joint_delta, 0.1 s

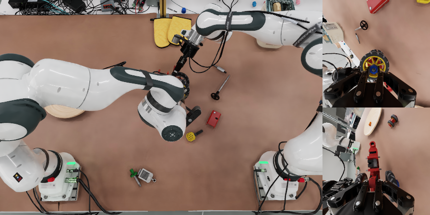R joints -5 48 47 -93 16 116 -41, 435 -42 157, -56 50 -66, 68 -17 -71, 18. L joints -44 23 -31 -118 82 127 2, 320 -54 180, 72 -12 -68, -47 64 -61, 28. Camera -84 15 1045, 36 1 -93, -1 -100 -1

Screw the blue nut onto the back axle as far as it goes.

R501501500501499499500483 L500503496508487492569472
